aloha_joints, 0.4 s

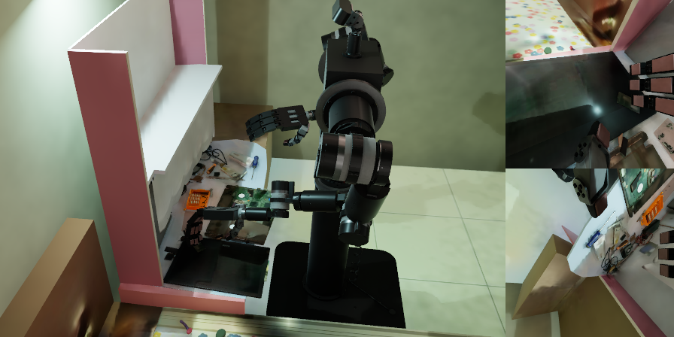R joints 68 -47 -121 -106 -136 31 130, 274 -423 177, 31 67 -67, 94 -34 9, 117, tips -36 86 166, 67 209 226, 63 236 201, 63 256 169. L joints 86 114 94 67 156 -2 79, 448 181 61, 21 -55 -81, -83 -54 15, 88, tips -29 -95 161, 6 -186 191, -4 -212 168, -4 -230 138. Camera 117 1550 1361, 12 -82 -56, -99 -14 0
[1.499, 1.996, 1.638, 1.167, 2.718, -0.033, 1.371, 0.72, -0.029, -0.095, 0.161, 0.006, -0.186, 0.191, -0.004, -0.212, 0.168, -0.004, -0.230, 0.138, 1.187, -0.812, -2.120, -1.845, -2.372, 0.534, 2.264, 1.00, -0.036, 0.086, 0.166, 0.067, 0.209, 0.226, 0.063, 0.236, 0.201, 0.063, 0.256, 0.169]

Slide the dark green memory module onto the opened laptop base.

[1.502, 2.053, 1.577, 1.132, 2.740, -0.082, 1.415, 0.72, -0.029, -0.094, 0.161, 0.007, -0.186, 0.190, -0.003, -0.213, 0.169, -0.003, -0.230, 0.138, 1.187, -0.812, -2.120, -1.845, -2.372, 0.534, 2.264, 1.00, -0.035, 0.086, 0.165, 0.067, 0.209, 0.226, 0.063, 0.236, 0.201, 0.063, 0.256, 0.169]
